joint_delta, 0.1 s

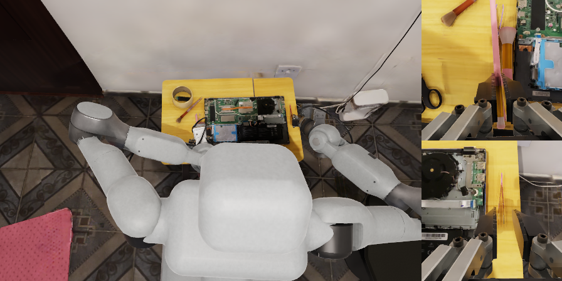R joints -46 23 -18 112 87 -25 37, 469 -280 75, 57 6 -82, 9 -100 0, 20. L joints -5 -53 85 -123 -113 -26 -82, 356 116 74, 48 11 -87, 21 -98 -1, 6. Camera -36 53 1285, 30 1 -95, 5 -100 0

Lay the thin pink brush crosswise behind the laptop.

R500500500500500500500501 L466514498513478588571494
